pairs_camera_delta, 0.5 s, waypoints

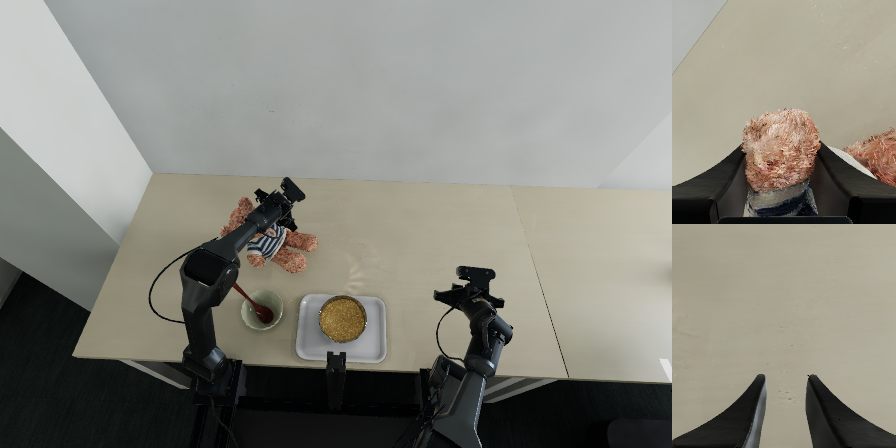R 327 170 920, 6 -17 98, 99 11 -5, 25. L -189 -37 1109, -19 5 98, 69 72 10, 36. Camera 1050, 1 -56 -83

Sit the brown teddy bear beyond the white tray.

R: position x=+5 y=-6 z=-3 rotation rx=+1.0 ry=+1.2 rz=-0.2 grip=+1 | L: position x=+78 y=+3 z=-19 rotation rx=-2.3 ry=+11.3 rz=+17.4 grip=-36
